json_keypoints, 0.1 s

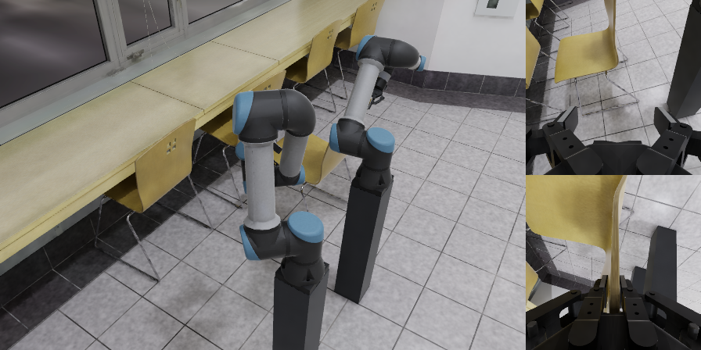R 276 -854 29, 9 69 -72, -96 -13 -25, 12. L 338 -36 122, 4 -73 -69, -95 18 -24, 85. Camera -466 1230 1249, 44 -65 -62, -83 -56 0
{"right": {"points": [264.6, -936.6, 115.3, 291.5, -852.3, 32.6, 260.4, -856.4, 24.7]}, "left": {"points": [333.2, 50.7, 204.8, 288.1, -27.3, 109.8, 388.0, -45.7, 135.2]}}

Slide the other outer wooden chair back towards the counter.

{"right": {"points": [245.0, -918.2, 122.6, 269.9, -835.7, 38.4, 250.6, -837.4, 33.4]}, "left": {"points": [333.2, 50.6, 204.9, 288.1, -27.3, 109.7, 388.2, -45.8, 135.3]}}
